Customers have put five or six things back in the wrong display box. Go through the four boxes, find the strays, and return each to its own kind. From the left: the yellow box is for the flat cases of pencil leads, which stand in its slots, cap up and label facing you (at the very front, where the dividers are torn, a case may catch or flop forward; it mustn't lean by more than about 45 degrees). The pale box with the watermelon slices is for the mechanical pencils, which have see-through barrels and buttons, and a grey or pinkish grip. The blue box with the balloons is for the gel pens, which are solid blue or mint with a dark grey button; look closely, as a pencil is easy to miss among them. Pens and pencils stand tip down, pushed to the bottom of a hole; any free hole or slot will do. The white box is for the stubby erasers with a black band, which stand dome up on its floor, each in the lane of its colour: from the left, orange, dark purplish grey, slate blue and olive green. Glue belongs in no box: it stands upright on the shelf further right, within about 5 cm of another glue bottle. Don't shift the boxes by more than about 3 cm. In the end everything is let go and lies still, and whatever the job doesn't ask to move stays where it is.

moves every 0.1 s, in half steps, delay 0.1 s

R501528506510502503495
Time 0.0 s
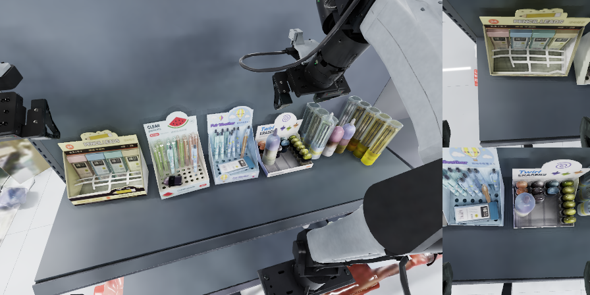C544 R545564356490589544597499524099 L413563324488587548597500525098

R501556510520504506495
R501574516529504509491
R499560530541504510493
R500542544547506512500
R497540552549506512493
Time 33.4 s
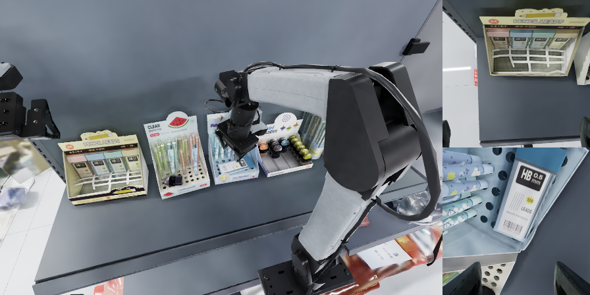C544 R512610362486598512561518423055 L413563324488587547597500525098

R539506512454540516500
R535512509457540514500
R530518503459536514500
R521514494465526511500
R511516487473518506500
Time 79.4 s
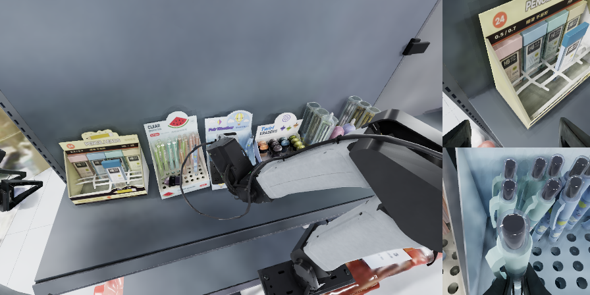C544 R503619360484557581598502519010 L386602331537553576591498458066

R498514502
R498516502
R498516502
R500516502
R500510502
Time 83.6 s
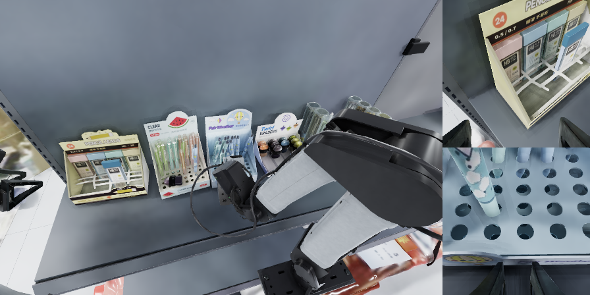C544 R509637353487566574598501517022 L386602331537553576591498458066

R489486513
R489486513
R489486513
R491488511
R493492507
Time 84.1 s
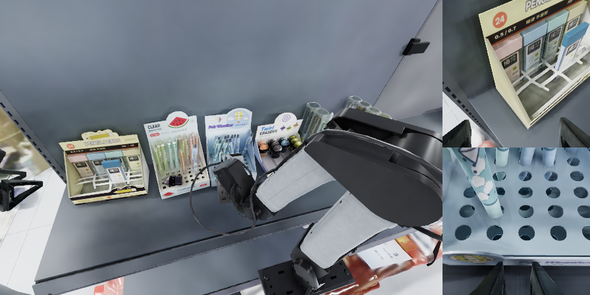C544 R509635354485565574598502518022 L386602331537553576591498458066

R498496502
hold
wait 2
R503486484
R505474470
R491452461
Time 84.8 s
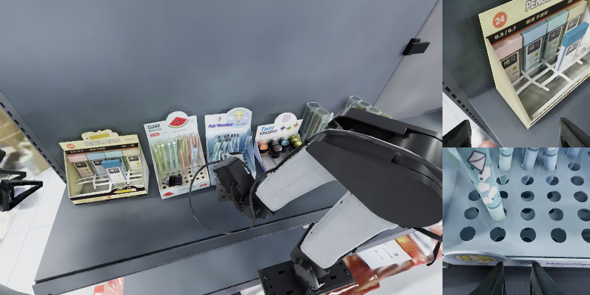C544 R508633354484564575598503519022 L386602331537553576591498458066

R482444456
R465448469493502493500
R455452482489502491500
R458474498487498491500
R463494505485496491500
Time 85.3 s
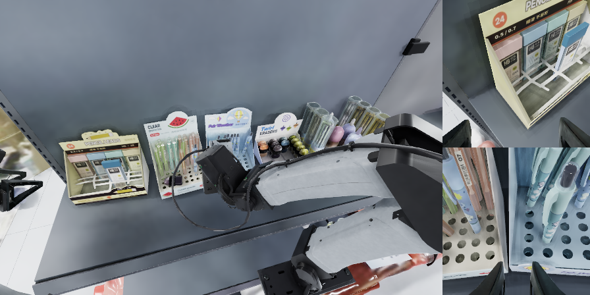C544 R496617352477560576597508523022 L386602331537553576591498458066

R473514508483494490500
R478518502485492493500
R478512502486492495500
R482510502488494495500
R486510503490494495500
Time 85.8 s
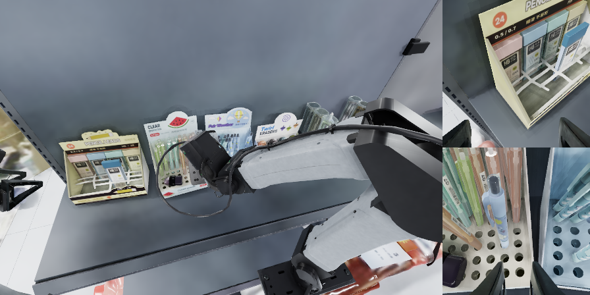C544 R488615355474564572596509527022 L386602331537553576591498458066

R490512499490494495500
R494512499491494493500
R492510499493496493500
R490510499492496495500
R492512499492496495500
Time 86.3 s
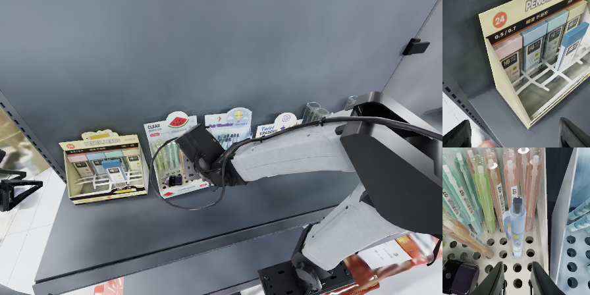C544 R484614357471565570595510529022 L386602331537553576591498458066

R498514496493496493500
R505514494493498493500
R509514493495498493500
R509516493495498493500
R509514493495500493500
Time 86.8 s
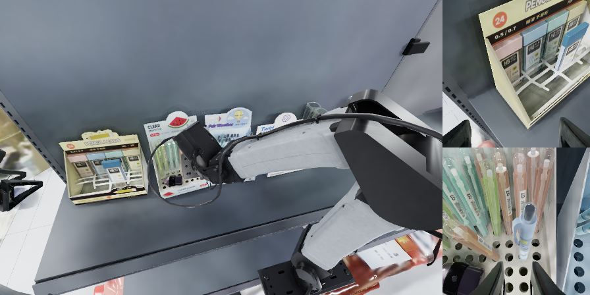C544 R482614357470566569595511531022 L386602331537553576591498458066

R509514493495500493500
R509514495495500493500
R504510496
R502506498
hold
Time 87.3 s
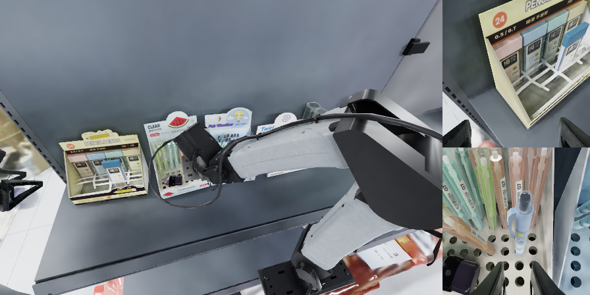C544 R483615356472568567595509531022 L386602331537553576591498458066

hold
hold
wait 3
R497512514500500502500
R494520524500500504500
R492522527
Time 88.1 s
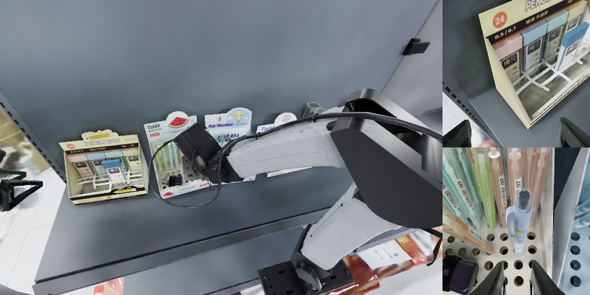C544 R484617357473569567595508530022 L386602331537553576591498458066

R488514525501498506500
R482506522503496508500
R482502522503496506500
R484498517505496507500
R485496515505498507500
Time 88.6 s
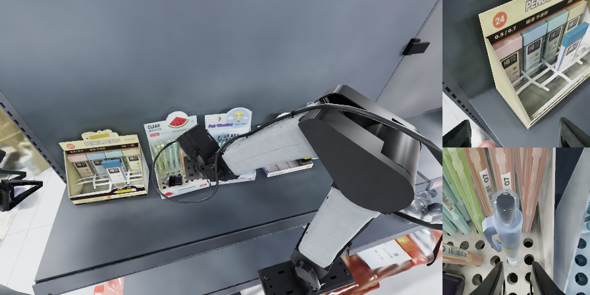C544 R483622361473571565595509530022 L386602331537553576591498458066

R487498515506498505500
R488504517
R490506519
R491500515
R491494511504498504500
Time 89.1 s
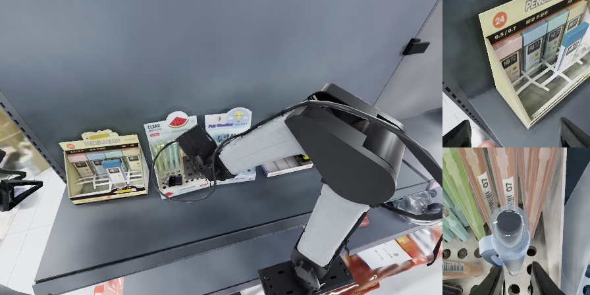C544 R482624363472571565595509530022 L386602331537553576591498458066

R491490507504498504500
R491490507504498504500
R493492505
R495494506
R496494504
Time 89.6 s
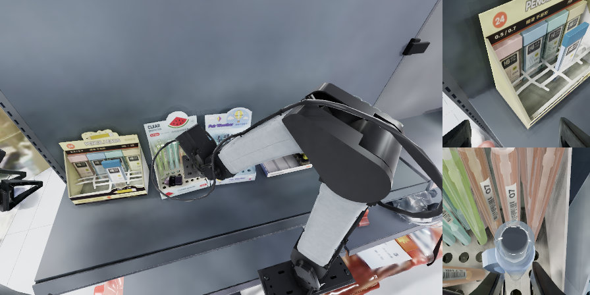C544 R481623364471570565595510531022 L386602331537553576591498458066

R498496504
hold
hold
hold
hold
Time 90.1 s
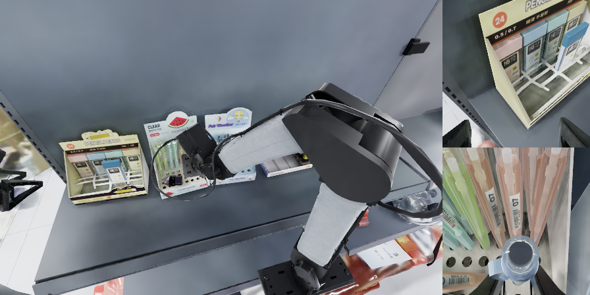C544 R480623364470569566594511531022 L386602331537553576591498458066

R500502498500502500485
R500502498500502500485
R500502498500502500493
hold
hold
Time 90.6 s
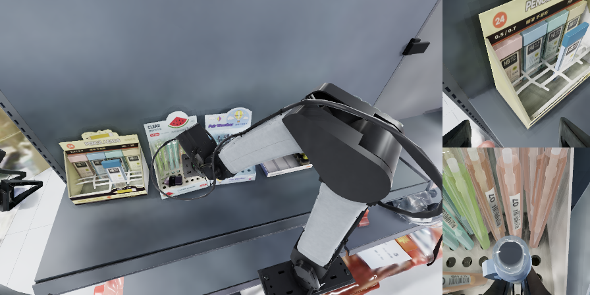C544 R480623364470569566594511531009 L386602331537553576591498458066

hold
R506482501
R510462503
R512434501
R510406497
R510392497
R513396493
R531440463
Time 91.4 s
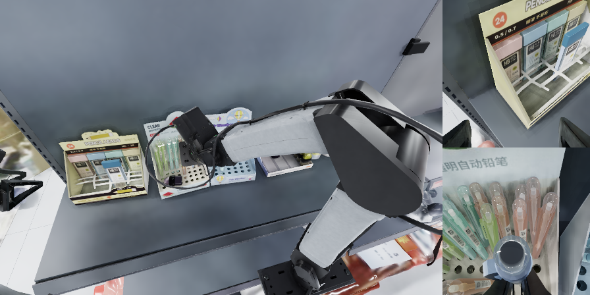C544 R480609365469567568594512531009 L386602331537553576591498458066

R548478434495500493500
R548502438495502491500
R561512445497506490500
R574514456501510490500
R580514459501512490500
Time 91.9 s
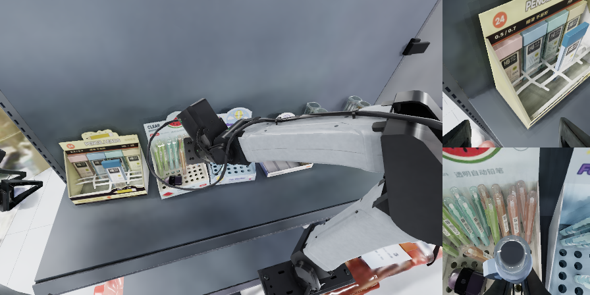C544 R488604358471567568595511529009 L386602331537553576591498458066

R587504470505514490500
R592500484507516491500
R591506490507516491500
R596508503505514488500
R595508511505512488500
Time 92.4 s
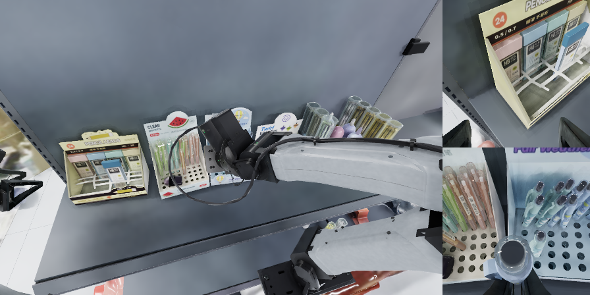C544 R501603354478565573597508522009 L386602331537553576591498458066

R587510512505508488500
R570512526503502490500
R553510541503498492500
R536506547502494496500
R512516541502490498500
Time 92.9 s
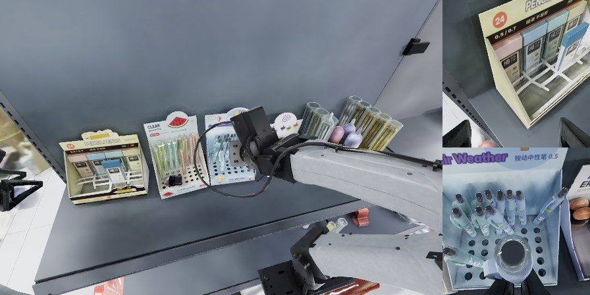C544 R518604362490564576599503511009 L386602331537553576591498458066

R495520534502488500500
R487520529502488500500
R490512519504490500500
R493512509504492500500
R494514501504492502500
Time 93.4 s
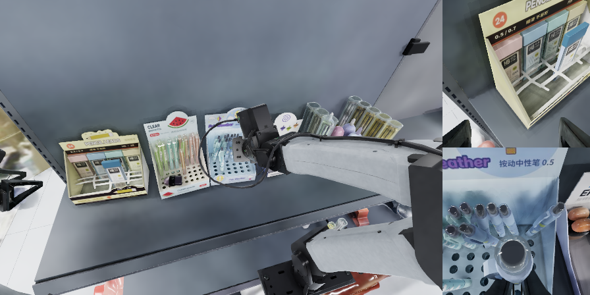C544 R519608368488564576599502513009 L386602331537553576591498458066

R496520498502494500500
R498524496
R498520496
R498520496
R498516496
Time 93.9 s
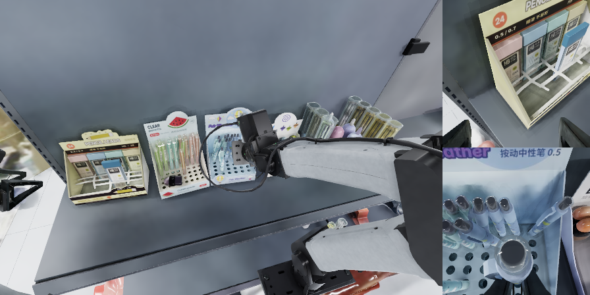C544 R519612368488563576599502514009 L386602331537553576591498458066

R498512496
R498506496
R498504496
R498506496
R499506494
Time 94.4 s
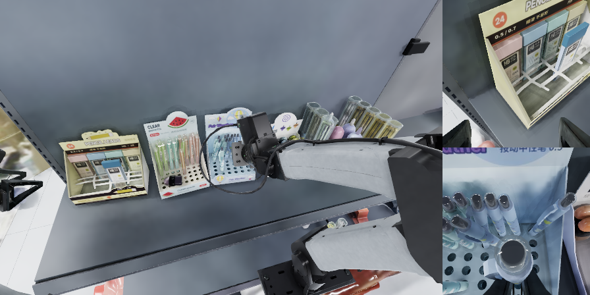C544 R519613368487563577599502514009 L386602331537553576591498458066

R501506494
hold
hold
R500494502
R500494502
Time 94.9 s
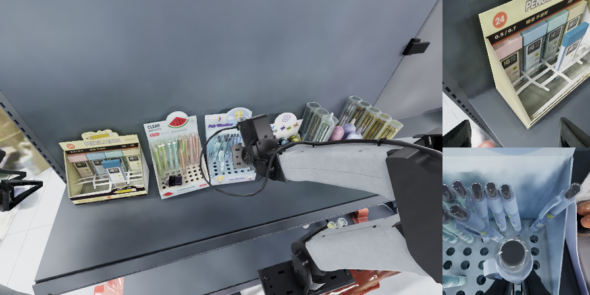C544 R519614368487564576599502516009 L386602331537553576591498458066

R500494502
R500494500
R500494500
hold
hold
hold
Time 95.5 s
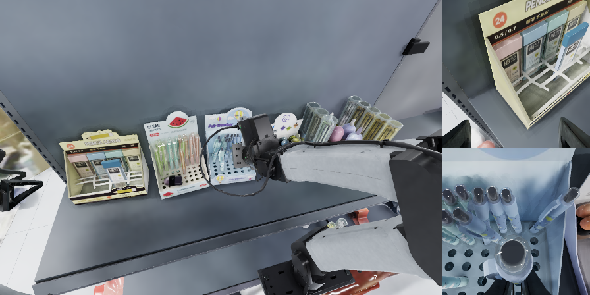C544 R519613368486563576599502516009 L386602331537553576591498458066

hold
R500508500
R500514502
R500514500
R500520500
R500524500
R500524500
R500524500
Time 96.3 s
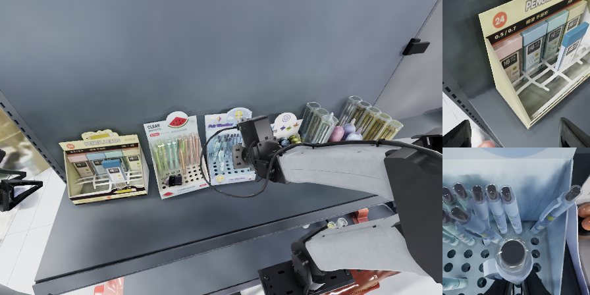C544 R519615368486563577599502516009 L386602331537553576591498458066

R500524500
R500522500
R500524500
R500524500
R500522500
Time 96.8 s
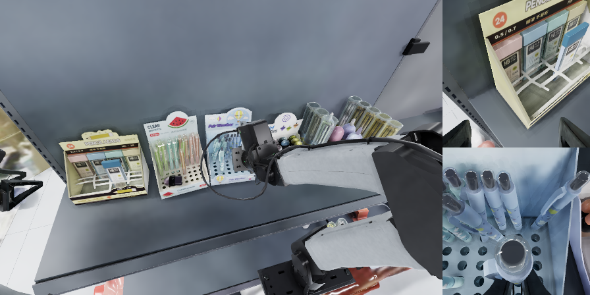C544 R519617368486562577599502516009 L386602331537553576591498458066

R500524500
R500524500
R500522500
R500524500
R500524500
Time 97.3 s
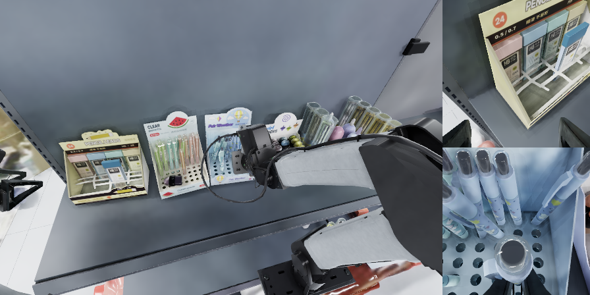C544 R519620368486563577599502516009 L386602331537553576591498458066

R500522498
R500516498
R500510500
R500510500
R500512498
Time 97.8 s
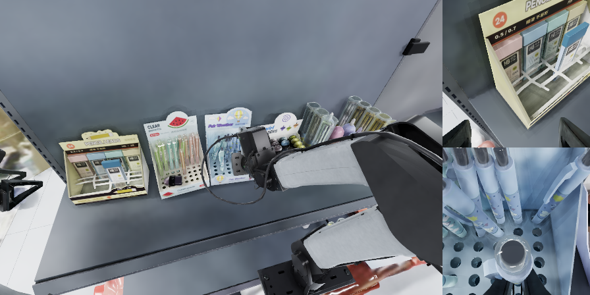C544 R519622368486562577599502516009 L386602331537553576591498458066

R500510498
R500506498
hold
hold
hold
R502502500498500500513
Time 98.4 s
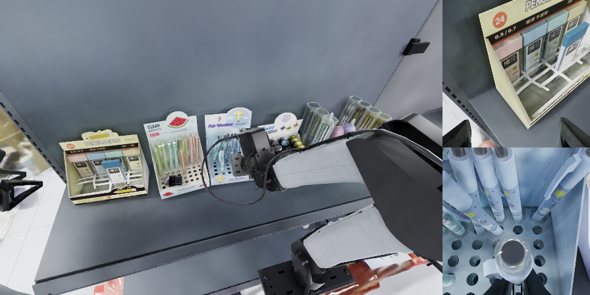C544 R519623368486563576599502516009 L386602331537553576591498458066

R502502500500500500513
R502502500500500500509
hold
hold
hold
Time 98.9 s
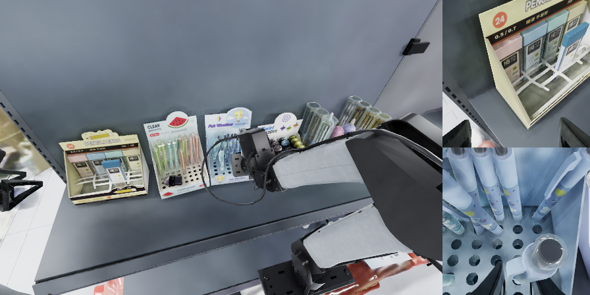C544 R519623368486563576599502516021 L386602331537553576591498458066

R504484478
R508468457
R512456433
R513456419496500498500
R515478419490500495500
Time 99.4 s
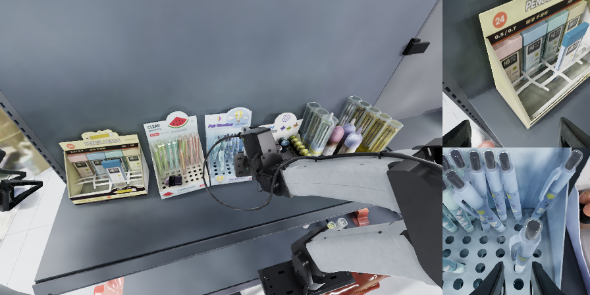C544 R520616363484559579598504517021 L386602331537553576591498458066

R499500426482492480500
R482514432477482470500
R463514444475472462505
R455496460481468462505
R451490467485466461500
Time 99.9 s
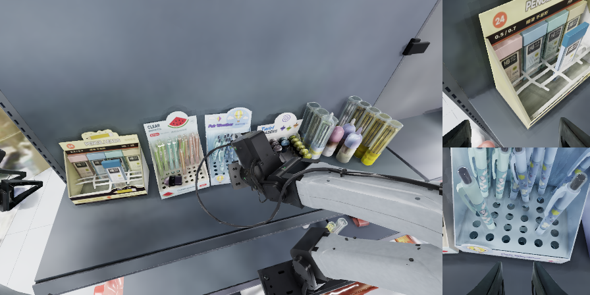C544 R514614350481567572595496530025 L386602331537553576591498458066

R451490465485464461500
R453490466486462459500
R453490466486462459500
R453490466486462459506
R453492464486460459506
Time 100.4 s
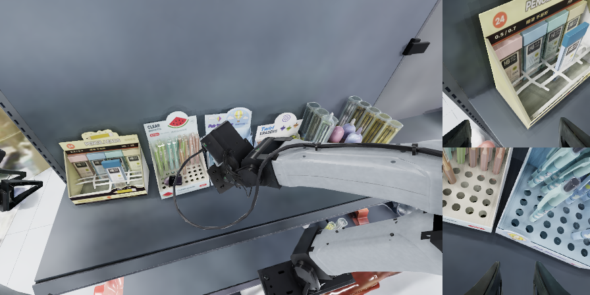C544 R501613345480578560583481553027 L386602331537553576591498458066

R455492468486460459505
R455492470485458461500
R454494474483458460500
R454496476483456460500
R453496482481454460506
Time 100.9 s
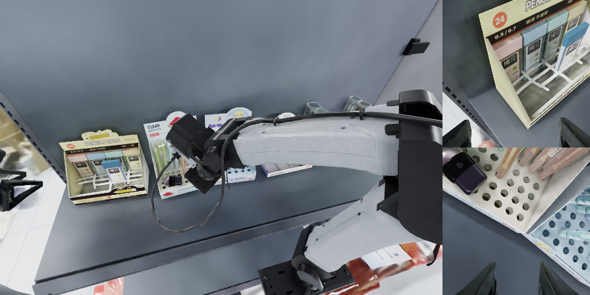C544 R488612341485586548560469574033 L386602331537553576591498458066

R455498486481454460506
R457500488482454458506
R459502488480452458500
R461502486480452458505
R463500487478452458500
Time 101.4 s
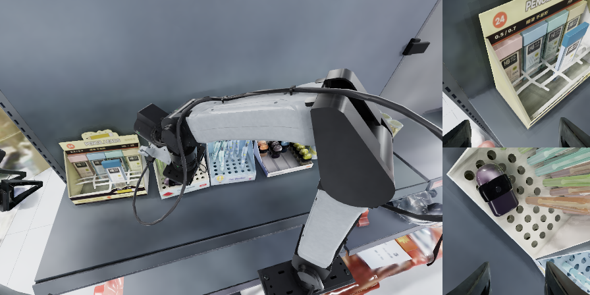C544 R477612343492592539535466587042 L386602331537553576591498458066

R465502485478452456505
R467506485478450456500
R480520494478454456500
R494528499478458458500
R504530504479464462500
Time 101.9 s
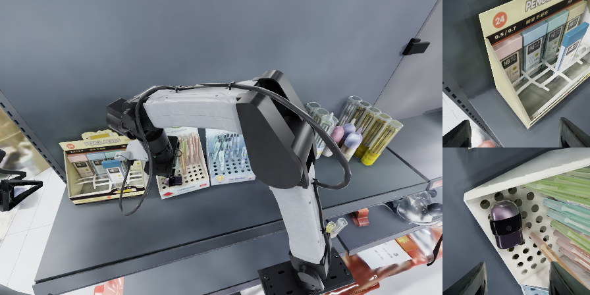C544 R465614347501595530505470595048 L386602331537553576591498458066

R514520495483474470500
R517516493486482477500
R519514494488486481500
R512514497489490483500
R512518497489492485500
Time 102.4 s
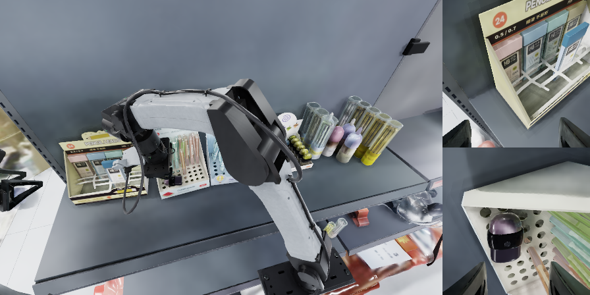C544 R463619349509596526488475596048 L386602331537553576591498458066

R514516497489492485500
R514514497489492485500
R512512497489494487500
R512512495489494487500
R515508491489496487500
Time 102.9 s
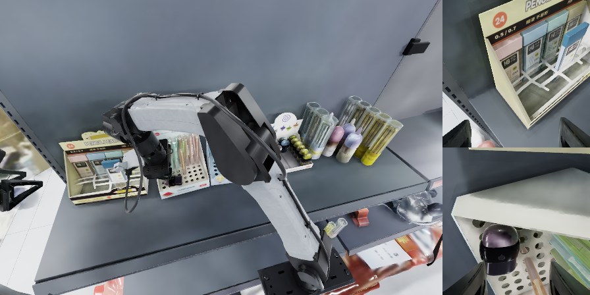C544 R462622350511596525485477596048 L386602331537553576591498458066

R517504489491496487500
R517500487491496489500
R519500488491496489500
R519500488491498489500
R519500488491498489500
